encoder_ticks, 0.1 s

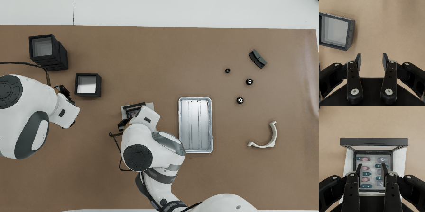R joints 46 22 -2 -111 -26 153 53, 508 77 69, 39 10 -92, 24 -97 -1, 34. L joints -5 -3 -11 -125 1 126 63, 526 297 151, 4 1 -100, -97 -23 -4, 44. Camera 427 7 886, 15 -3 -99, 0 -100 3
2574,2302,2022,781,1754,3787,2653,34,1993,2013,1920,624,2055,3478,2770,44

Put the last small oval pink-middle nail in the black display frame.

2640,2337,1952,787,1638,3855,2773,34,1993,2012,1920,623,2055,3478,2770,44
